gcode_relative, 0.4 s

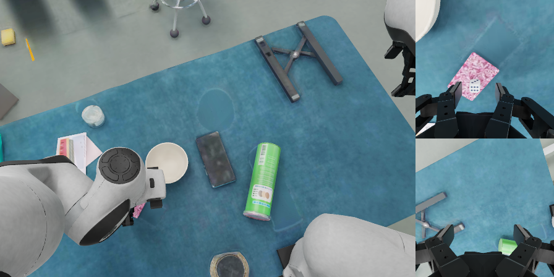R 321 -461 315, 0 0 -100, -94 34 0, 85. L 282 177 47, 2 19 -98, -99 13 0, 48. Camera 83 17 891, 35 -11 -93, -29 -96 0

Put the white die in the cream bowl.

T1 G91 G1 X0.0 Y0.0 Z0.0 A0.0 B0.0 C0.0 S84.8
T2 G91 G1 X0.2 Y2.0 Z-6.8 A0.0 B0.0 C0.0 S47.8
